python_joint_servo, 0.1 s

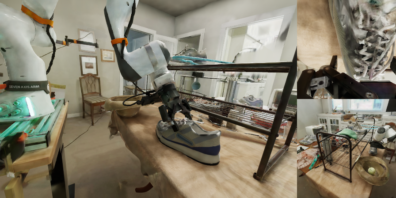R joints -32 33 -3 -118 -94 159 135, 518 -372 84, 18 -57 -80, 98 20 8, 89. Camera 190 -673 275, 47 86 -21, 88 -47 5
arm.servo_j([-0.550, 0.576, -0.048, -2.051, -1.635, 2.767, 2.348])
arm.gripper.move(0.089)

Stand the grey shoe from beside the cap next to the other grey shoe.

arm.servo_j([-0.535, 0.358, -0.028, -2.250, -1.581, 2.736, 2.296])
